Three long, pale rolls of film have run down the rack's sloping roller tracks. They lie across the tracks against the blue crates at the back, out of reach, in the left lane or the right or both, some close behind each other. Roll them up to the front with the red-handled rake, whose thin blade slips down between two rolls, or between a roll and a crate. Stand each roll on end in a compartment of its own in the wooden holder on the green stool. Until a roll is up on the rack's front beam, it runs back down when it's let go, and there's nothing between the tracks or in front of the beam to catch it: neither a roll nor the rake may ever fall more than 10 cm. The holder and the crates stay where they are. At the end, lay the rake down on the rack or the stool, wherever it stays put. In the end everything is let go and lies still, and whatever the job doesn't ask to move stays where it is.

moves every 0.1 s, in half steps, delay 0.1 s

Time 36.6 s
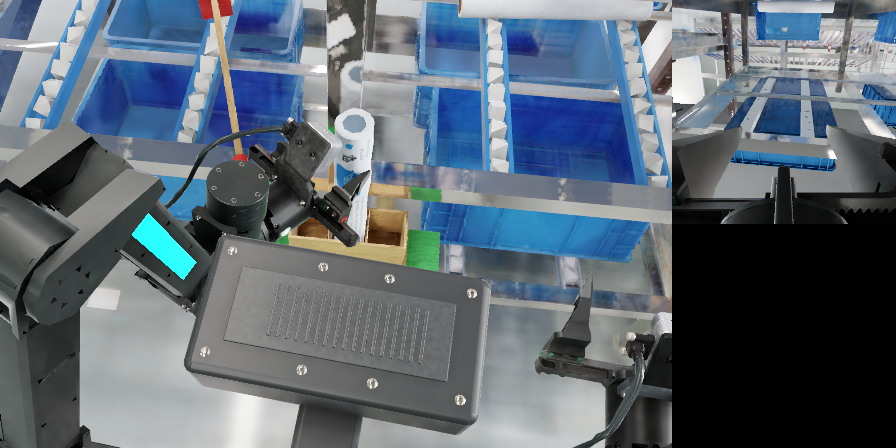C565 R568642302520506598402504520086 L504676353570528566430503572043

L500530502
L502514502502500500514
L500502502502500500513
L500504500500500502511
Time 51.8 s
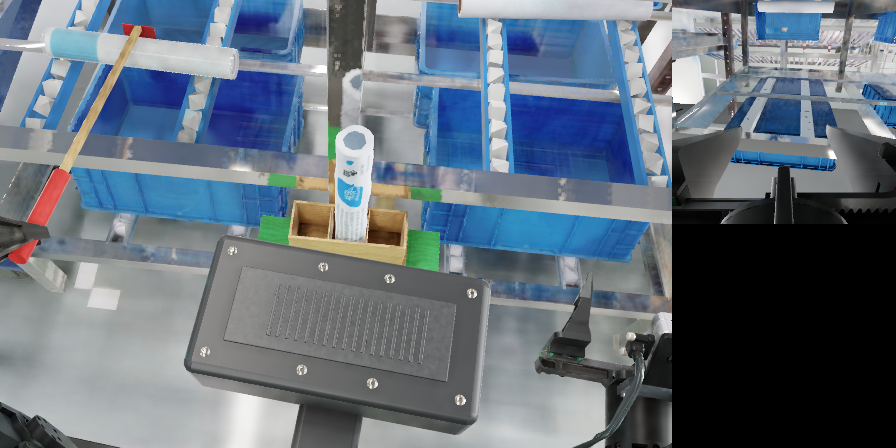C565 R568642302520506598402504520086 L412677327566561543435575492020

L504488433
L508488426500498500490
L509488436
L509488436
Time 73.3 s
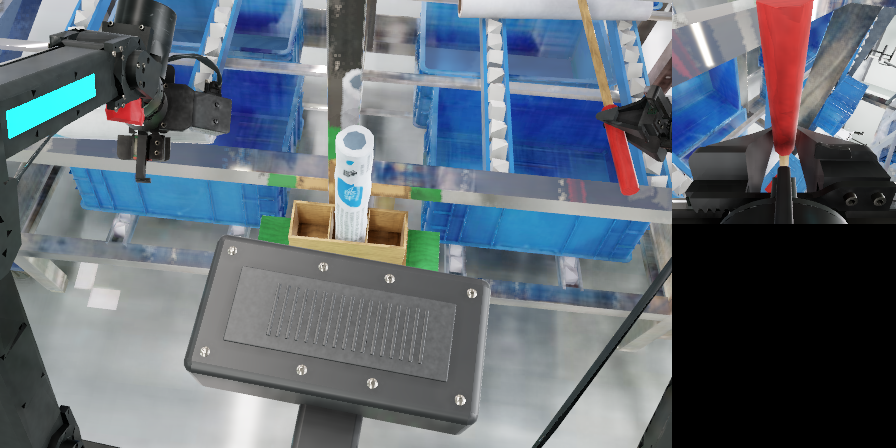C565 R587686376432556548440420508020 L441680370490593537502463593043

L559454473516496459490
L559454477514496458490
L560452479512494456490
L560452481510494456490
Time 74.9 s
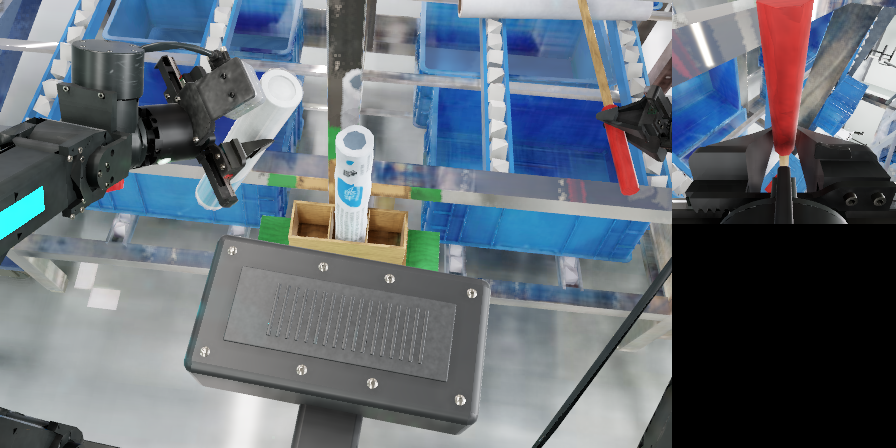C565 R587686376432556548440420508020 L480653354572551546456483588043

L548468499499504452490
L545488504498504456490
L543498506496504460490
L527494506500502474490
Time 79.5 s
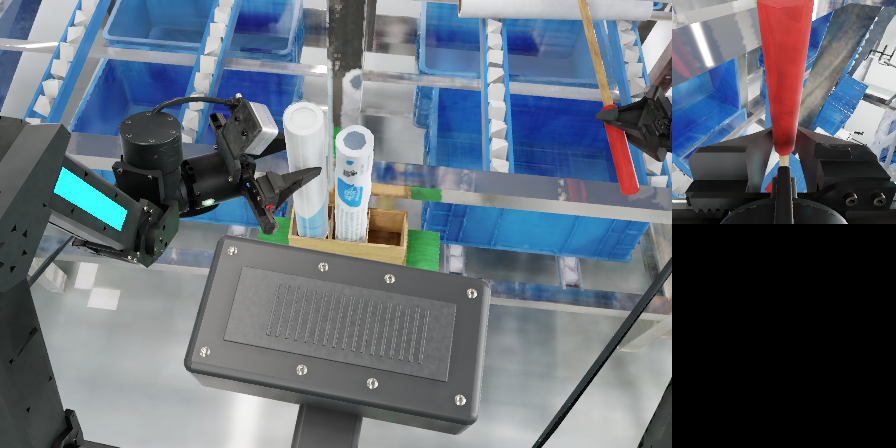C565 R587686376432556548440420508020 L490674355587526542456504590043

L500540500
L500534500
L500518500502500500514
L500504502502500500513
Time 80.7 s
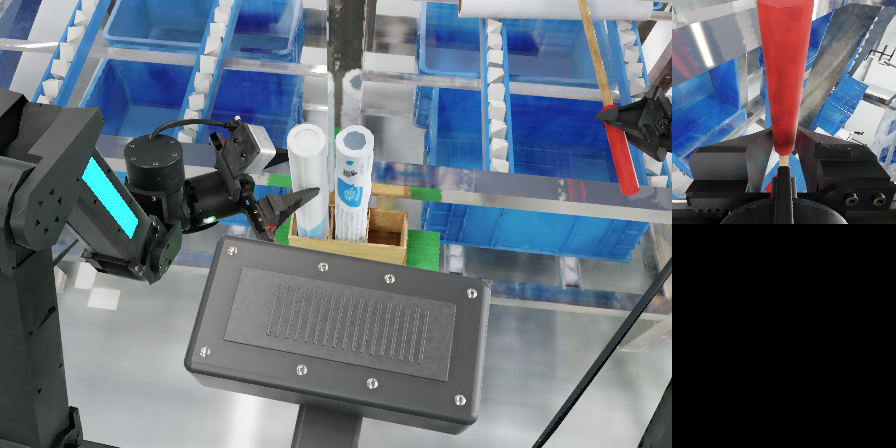C565 R587686376432556548440420508020 L486680353587525543454504589054

R499512504500500498490 L436478465502498502500
R499516506 L438480462500498502500
R499518508500498498490 L438476462500488502500
R499522508 L438474462500478502500
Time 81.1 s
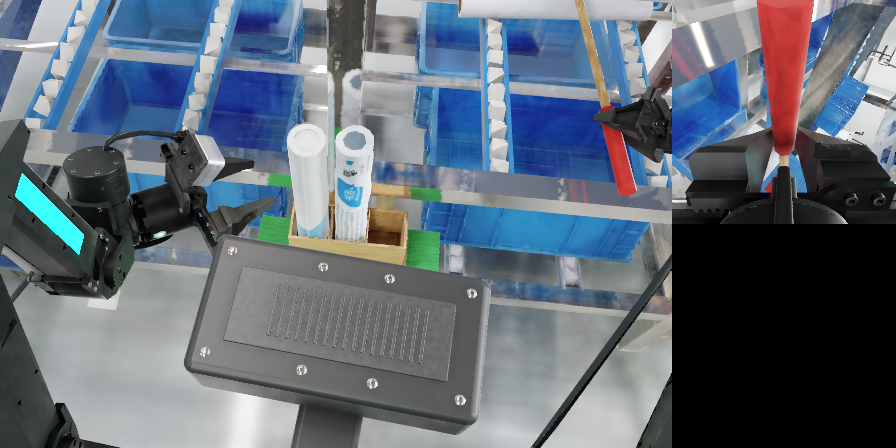C565 R587689378432556548440421507020 L471675345583526549448504586054

R498522502498498498490 L447474467502476502500
R499522496495498497490 L452474477502474500500
R499520494 L459478482502472500500
R501520494495498497490 L464480485502474500500
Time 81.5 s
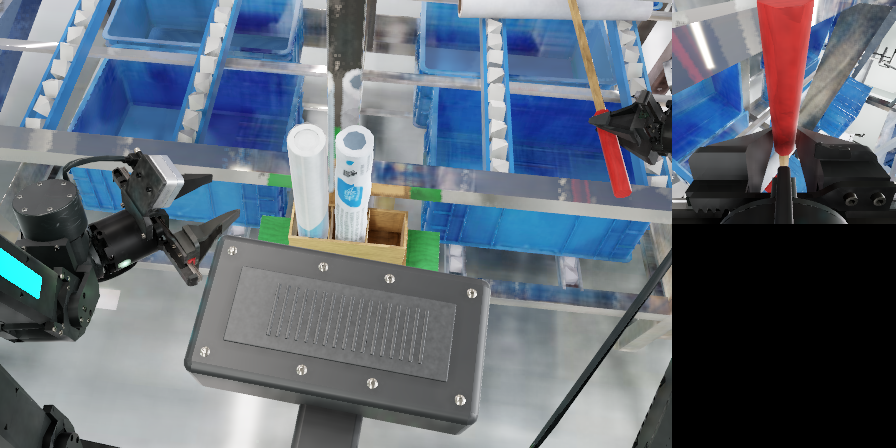C565 R587692378432556547440421508020 L463671340575526561436503577054

R501518494 L475484492502482500500
R501516492 L479486493502484500500
R501518490494500499490 L481488493502486500500
R501518490492502499490 L481490495502486500500
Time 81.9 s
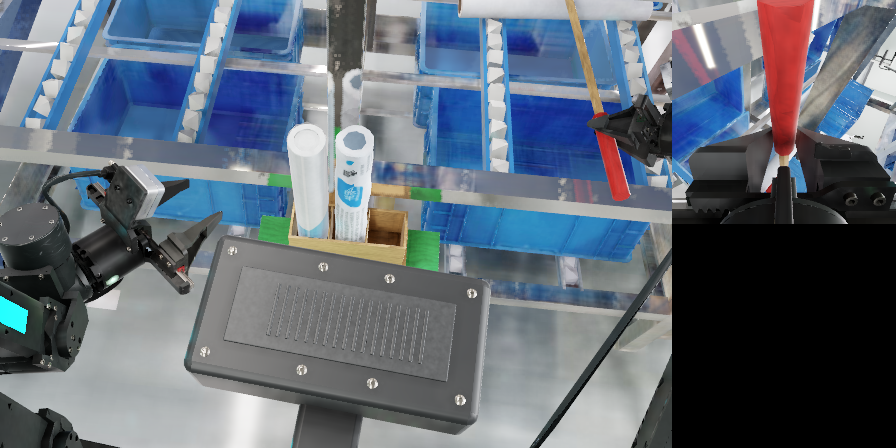C565 R587693378432556547439421506020 L459668338567526570428502569055

R501518490490502499490 L483490494502488500500
R501518490490502497490 L485490494502488500500
R502518488490502497490 L485492496502488500500
R502522486488502498490 L485492496502488500500
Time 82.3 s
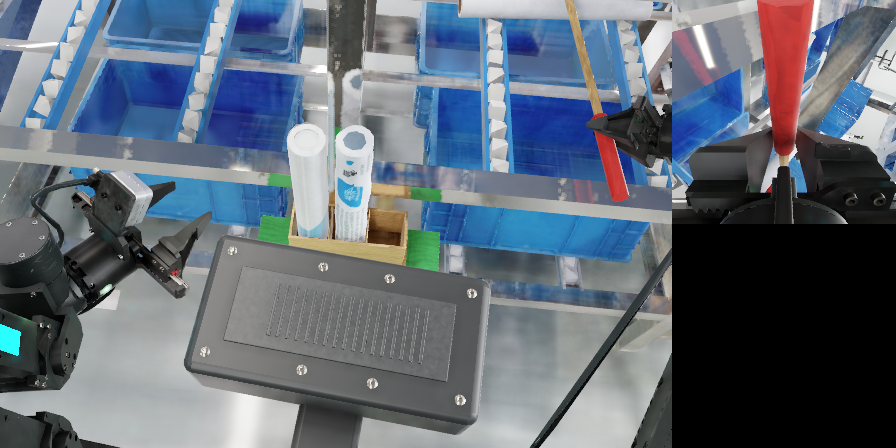C565 R587694378431556547439421506020 L456667337562525574423501564055

R502520486488502498490 L490492497502492500500
R502520486488502498490 L494494499
R502520486488502498490
R502520486488502498490
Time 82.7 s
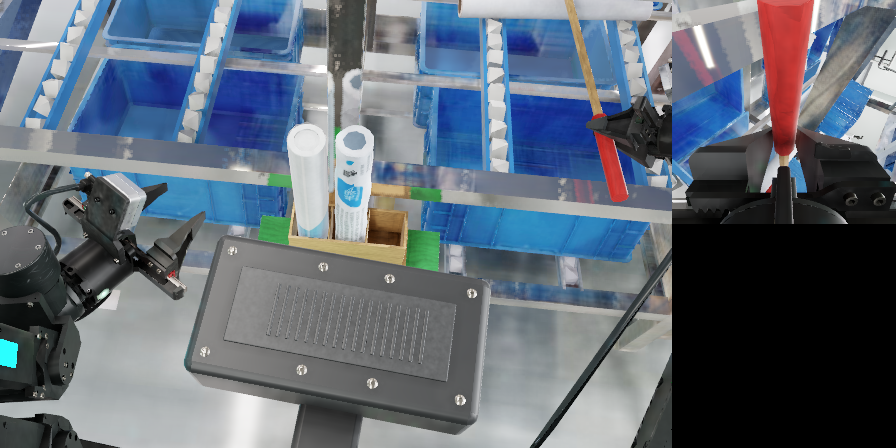C565 R587694378431556547439421506020 L455666336560524576421501562055

R502520486488502498490
R502520486488502498490
R502518488488502498490
R503516490490502497490
R503514492492502497490
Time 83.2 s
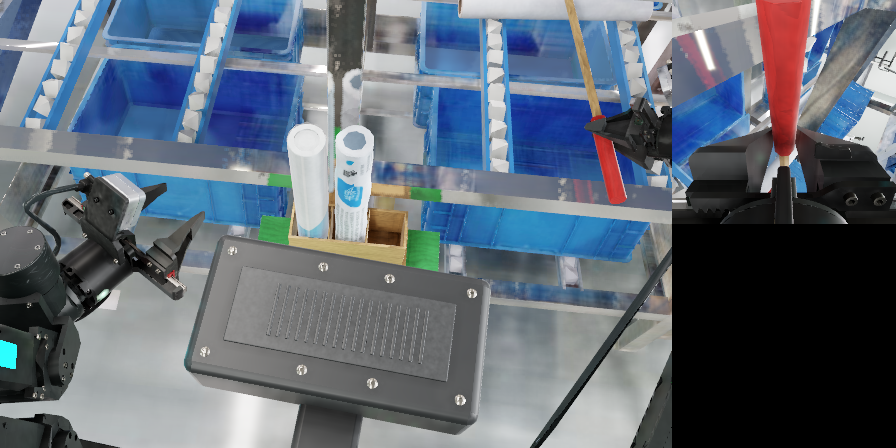C565 R586695377431557545439421507020 L455666336560524576421501562055

R503510493494502499490
R503508495494502499490
R501506496
R501506496
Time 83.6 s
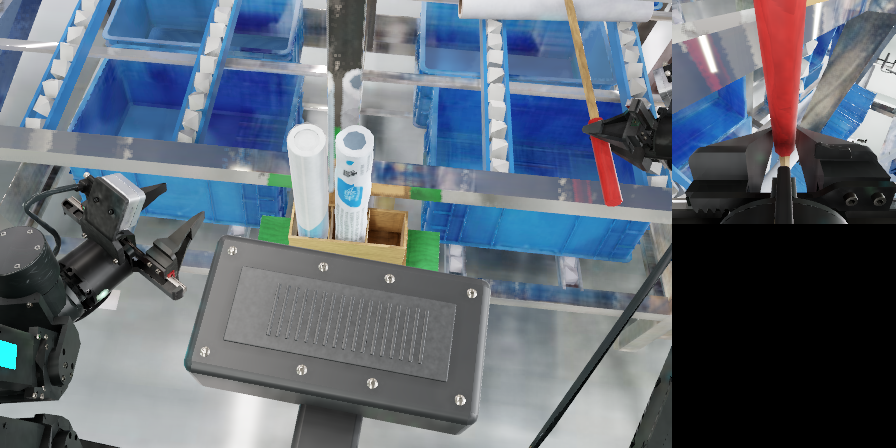C565 R586695377431558544439421508020 L455666336560524576421501562055

R501506496
R504504497
R504502499
hold
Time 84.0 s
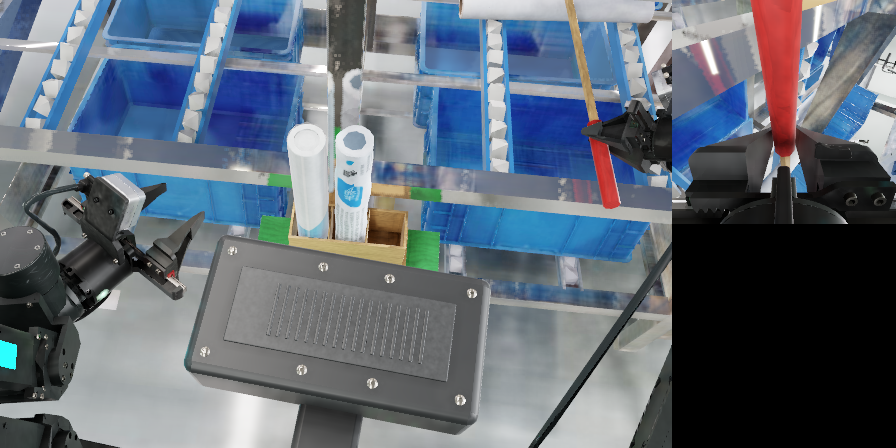C565 R586696376432559544439422510020 L455666336560524576421501562055

hold
hold
hold
R500500502
R501500504
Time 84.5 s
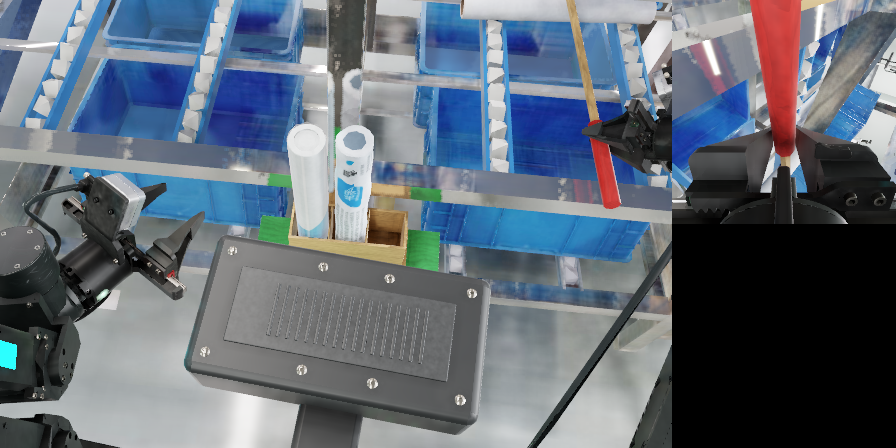C565 R586696377432559544439422510020 L455666336560524576421501562055

R501498506
R501498508
R499496508
R494484513509496505490
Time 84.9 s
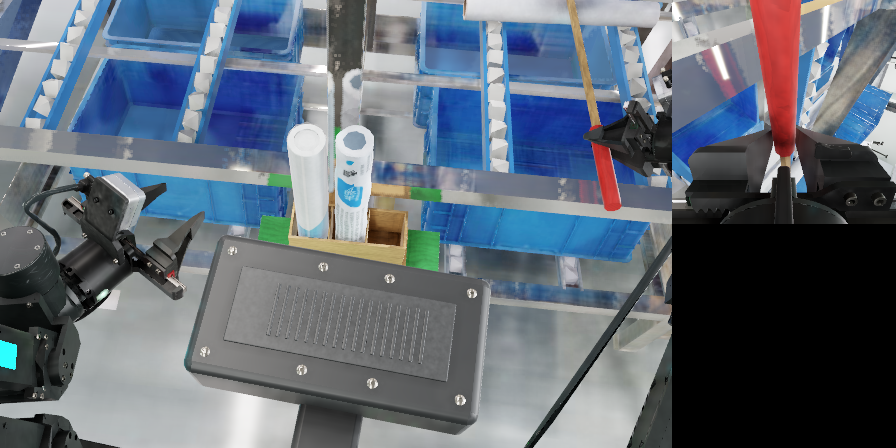C565 R588699376434562541438423516021 L455666336560524576421501562055

R492478515512496502490
R490480512512494502490
R491480509510494503490
R491478507510496501490
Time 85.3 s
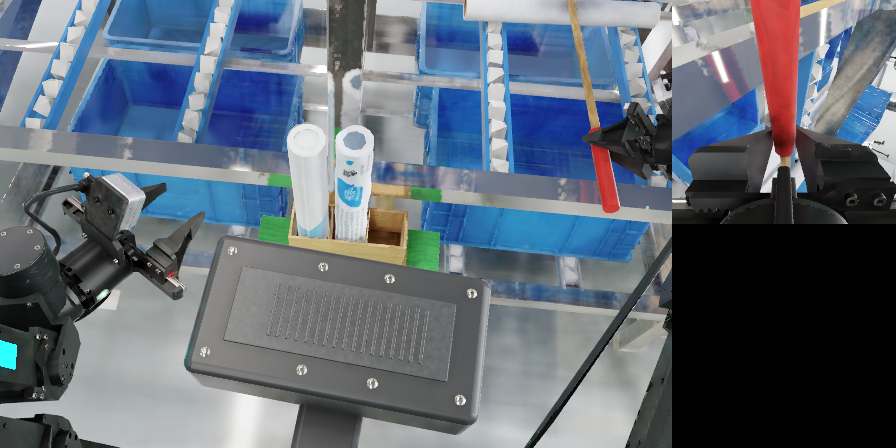C565 R587699376433562540438423517021 L455666336560524576421501562055

R489482510512496502490
R492480513512496500490
R494478515510496501490
R496478515510496501490
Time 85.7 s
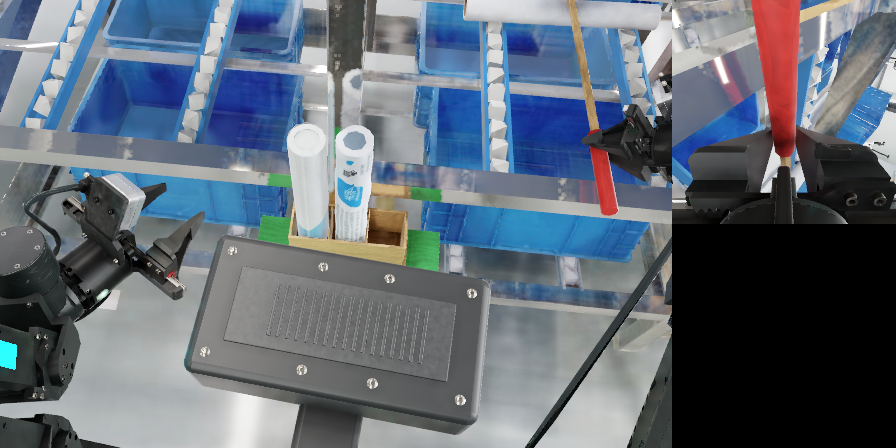C565 R587699375433563540438423517021 L455666336560524576421501562055

R492482513512496502490
R494484513512496502490
R498482512510496501490
R497480510510498501490
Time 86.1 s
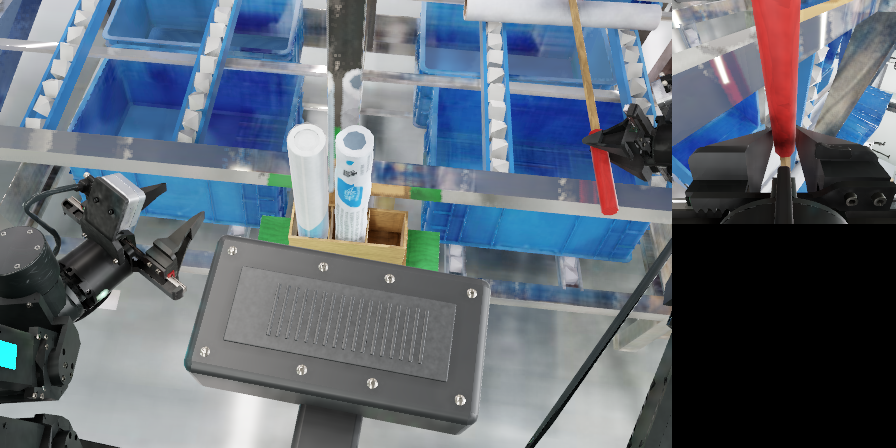C565 R588698376433562541438423516021 L455666336560524576421501562055

R495490507508498503490
R497490508508498501490
R499484510508498501490
R497494505
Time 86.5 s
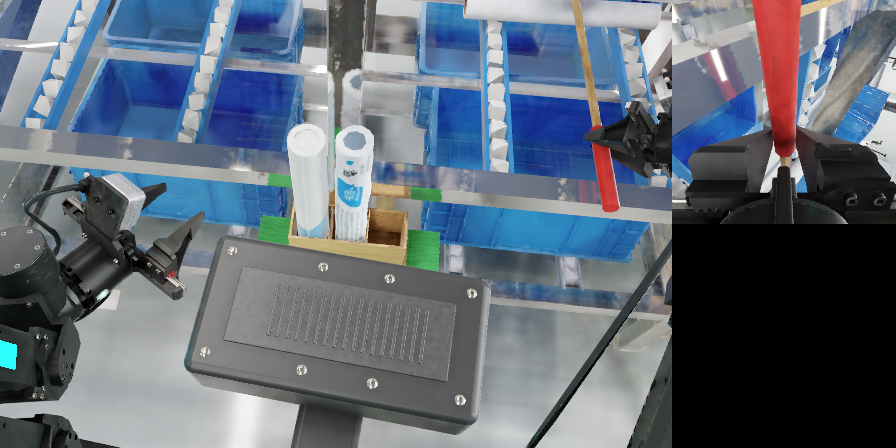C565 R588697376433561542438423514021 L455666336560524576421501562055

hold
R498504498
hold
hold
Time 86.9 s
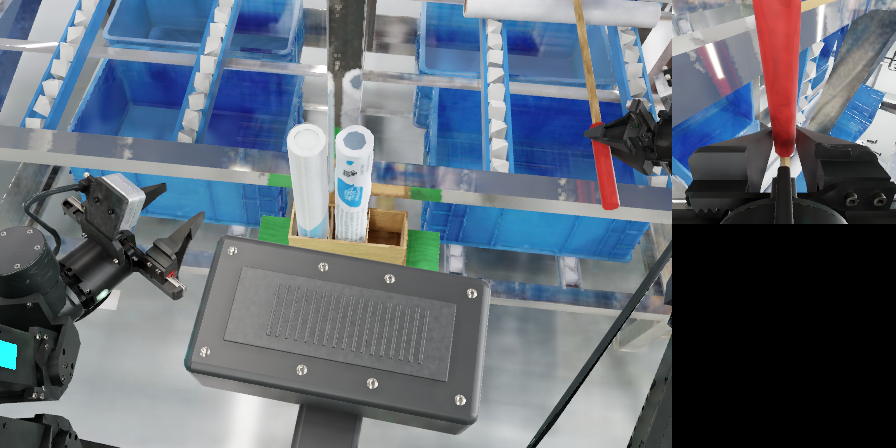C565 R587698376432560542439422513021 L455666336560524576421501562055

R499496492494500501490
R498494486490500501490
R494492475486500502490
R493492467482500501490
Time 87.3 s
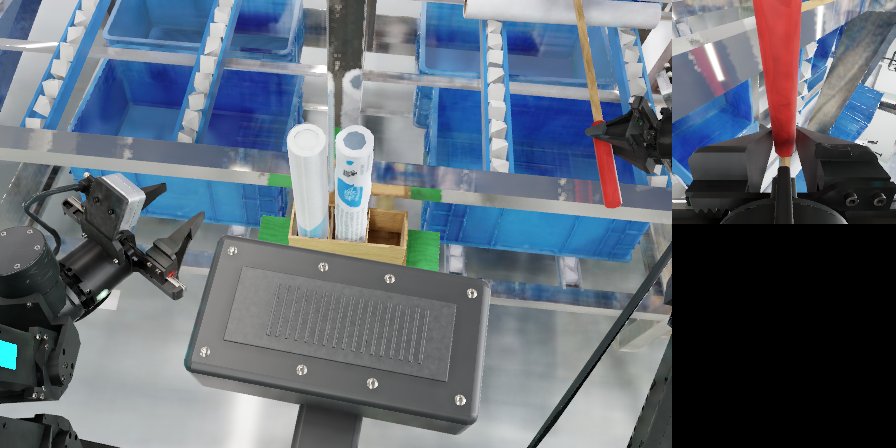C565 R586696375431560541440421514021 L455666336560524576421501562055

R493482463480502501490
R492478461480504499490
R488474457478504499490
R488470455475504497490
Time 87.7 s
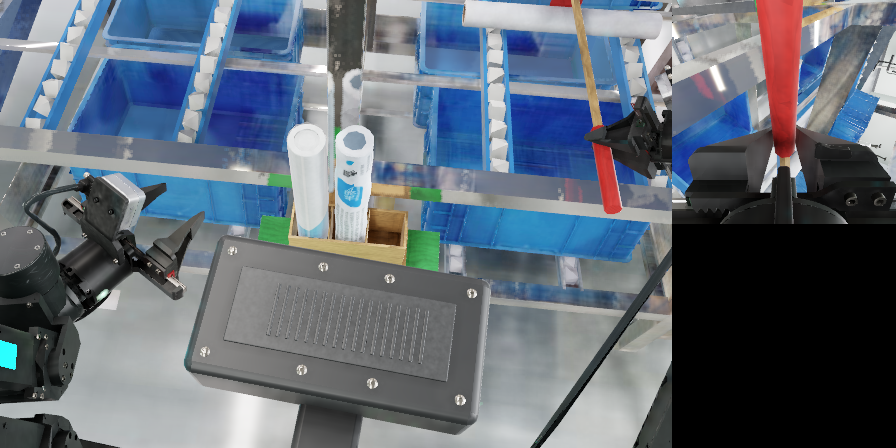C565 R584690370430561537441421519021 L455666336560524576421501562055

R487468451473504498490
R486466447473504498490
R493480454478504499490
R497494464482502499490
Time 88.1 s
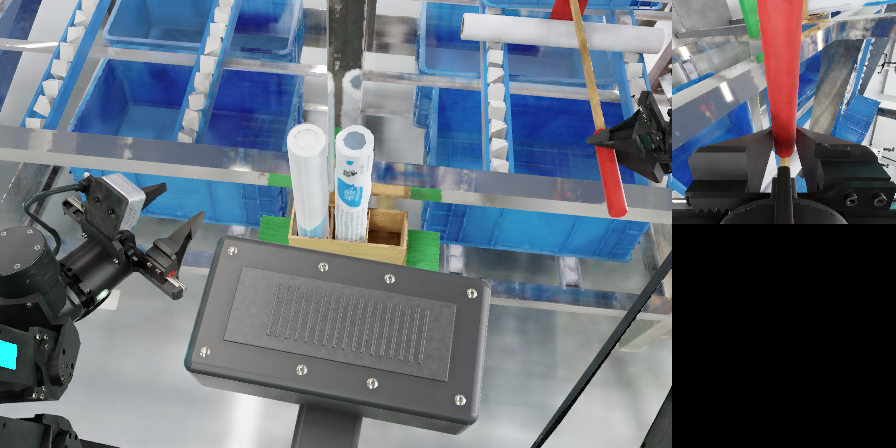C565 R581682363430564532441423526020 L455666336560524576421501562055

R500504470486502498490
R502504469486502498490
R504502469486502498490
R504504473486502498490
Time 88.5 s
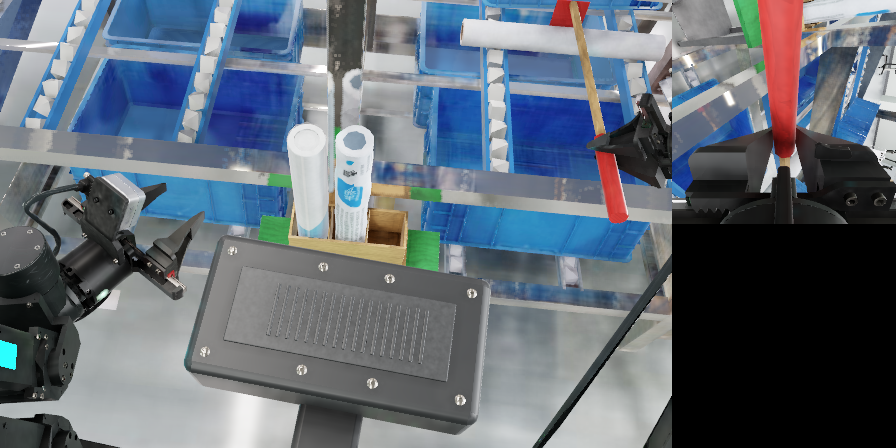C565 R580681361430564531442423526020 L455666336560524576421501562055

R505506477488502498490
R505508479488504498490
R504508483488504498490
R506508485488502498490
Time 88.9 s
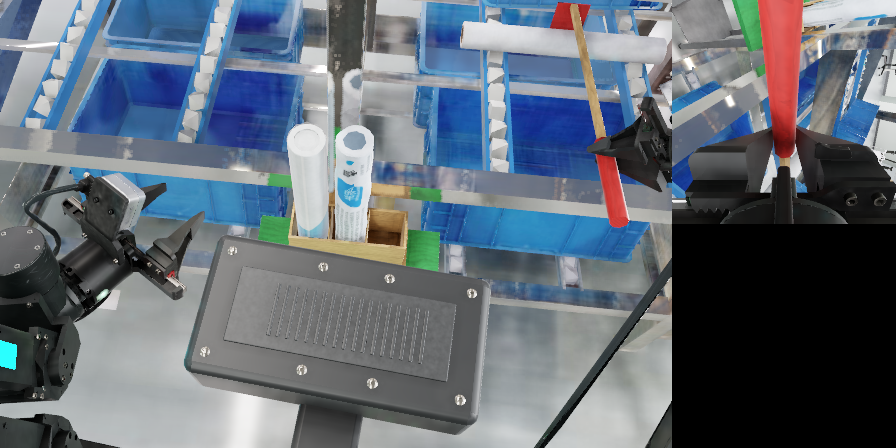C565 R580681360430564531442423526020 L455666336560524576421501562055

R506506485488504498490
R506508485488504498490
R504510487490502497490
R503508490490502497490
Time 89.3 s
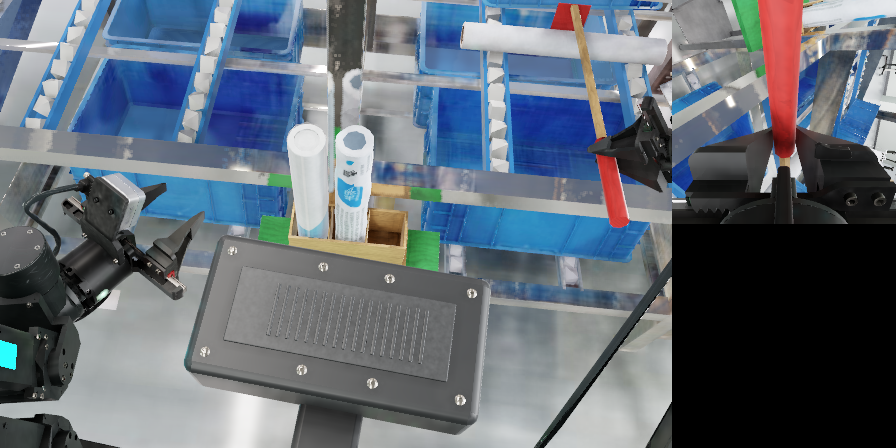C565 R580681360430564531442423527020 L455666336560524576421501562055

R503508490490502497490
R503506492492502497490
hold
R497496508507498503490
